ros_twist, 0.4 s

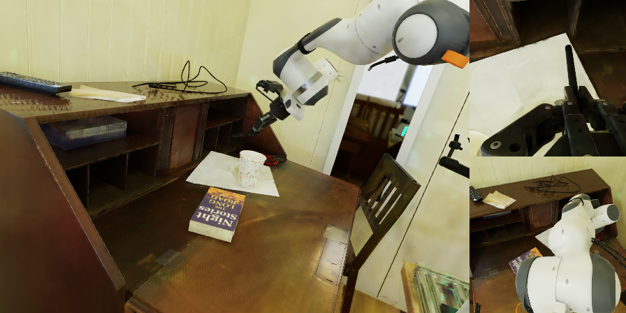R 661 -425 136, 60 -3 -80, -11 -99 -5, 12. Camera 349 596 410, 31 -89 -34, -90 -39 19

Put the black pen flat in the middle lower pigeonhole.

twist: {linear: {x: 0.068, y: -0.078, z: -0.093}, angular: {x: -0.06, y: -0.39, z: 0.04}}
gripper: {position: 0.000}
